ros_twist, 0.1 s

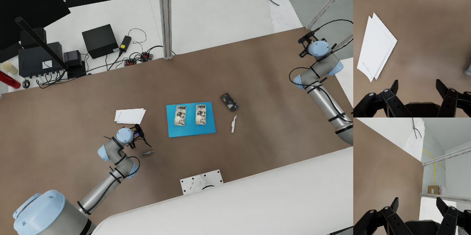R 677 -881 267, 41 -58 -70, 13 -73 67, 88. L 449 382 58, 18 9 -98, -95 -26 -20, 88. Camera 137 165 1337, 28 -9 -96, -26 -97 1

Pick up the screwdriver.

right_twist: {linear: {x: 0.000, y: 0.000, z: 0.000}, angular: {x: 0.00, y: 0.00, z: 0.00}}
right_gripper: {position: 0.088}
left_twist: {linear: {x: -0.156, y: -0.102, z: -0.007}, angular: {x: -0.08, y: 0.26, z: -0.33}}
left_gripper: {position: 0.088}
